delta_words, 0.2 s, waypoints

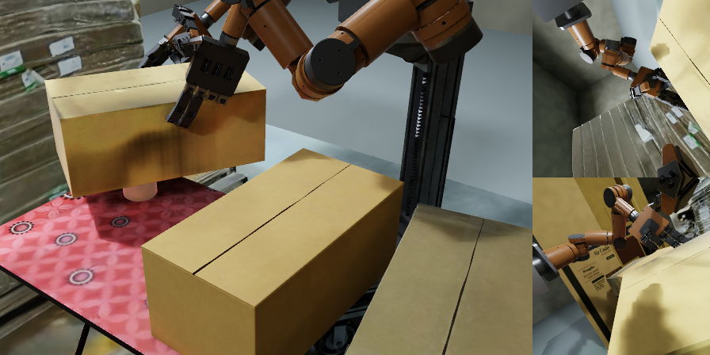R -236 568 1778, 41 2 -91, 31 -94 12, 150, tips -93 -45 167, -192 -207 93, -166 -230 93, -37 -90 43, -18 -109 36. L -207 522 1560, -40 -7 91, 18 97 15, 151, tips -97 45 167, -192 209 92, -167 233 91, -37 91 42, -18 109 35. Base. Camera 946, 0 49 87, 100 0 0

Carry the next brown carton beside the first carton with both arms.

Rt500500500i500500500m500500501r500500499l500500500 L tipaway 0t500501500i500500500m500500500r500500499l500500500 B498510509
